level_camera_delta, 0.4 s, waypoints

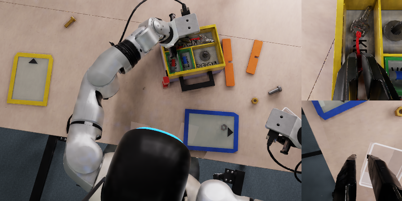R 329 821 62, -24 97 11, 45 1 89, 15. L 105 862 336, 63 76 16, 22 2 -98, 7. Camera 920, 0 98 18, 100 0 0

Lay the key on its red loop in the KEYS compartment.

R500500500500500500501 L499506500500500500493
